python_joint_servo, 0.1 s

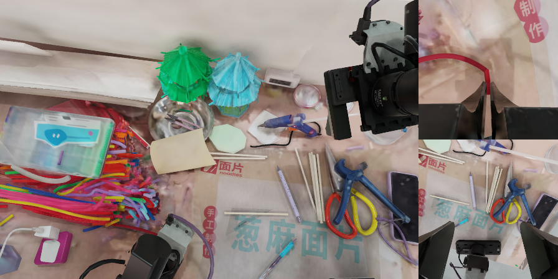R joints -10 87 110 -86 -6 -10, 283 -271 304, 46 2 -89, 1 -100 -2, 87. L joints -41 50 20 -25 1 1, 152 95 31, 42 -39 -82, -67 -74 1, 5. Camera 86 17 798, 40 -8 -91, -20 -98 0
right.servo_j([-0.181, 1.515, 1.916, -1.508, -0.102, -0.170])
right.gripper.move(0.087)
left.servo_j([-0.711, 0.877, 0.342, -0.428, 0.022, 0.017])
left.gripper.move(0.005)

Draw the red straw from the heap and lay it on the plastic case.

left.servo_j([-0.751, 0.816, 0.617, -0.615, -0.029, -0.036])
left.gripper.move(0.000)
